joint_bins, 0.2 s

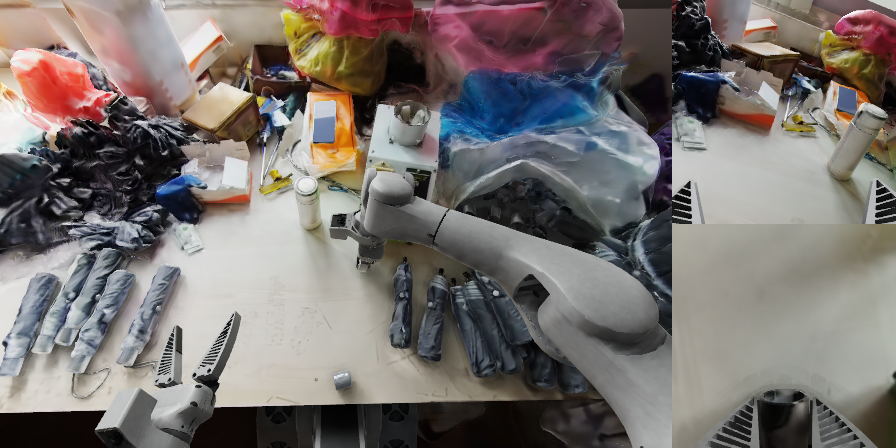R joints 8 -19 -95 -73 19 -61 60, 551 -68 24, 0 3 -100, 99 -17 -1, 35. L joints 143 -2 -11 -165 -31 24 3, 355 251 205, 93 -2 -36, 11 -93 34, 119. Camera 242 16 798, 48 -2 -88, -2 -100 1

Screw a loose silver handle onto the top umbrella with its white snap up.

138 123 127 117 131 122 133 0 129 136 132 130 128 121 133 252
